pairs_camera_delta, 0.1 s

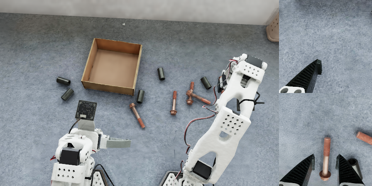R 234 -11 591, 3 33 94, -100 -1 4, 21. L -107 95 532, 4 -11 99, 99 14 -3, 114. Camera 562, 2 -41 -91

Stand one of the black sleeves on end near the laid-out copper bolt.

R: position x=-28 y=-19 z=-12 rotation rx=+1.4 ry=-3.7 rz=-12.3 grip=+13
